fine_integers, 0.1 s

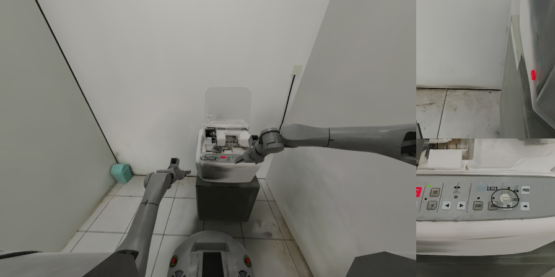R 455 -217 943, 56 0 -83, -1 -100 0, 119. L 509 214 804, 75 -2 -66, -1 -100 2, 119. Base. Camera -115 25 1452, 86 0 -51, 0 -100 1
45546,-21651,94313,-30042,134,-9138,11900,50896,21392,80438,28389,-92,12942,11862,0,0,0

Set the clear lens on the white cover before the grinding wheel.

45566,-21655,94308,-30042,122,-9141,11900,50911,21391,80450,28392,-92,12936,11862,913,381,0
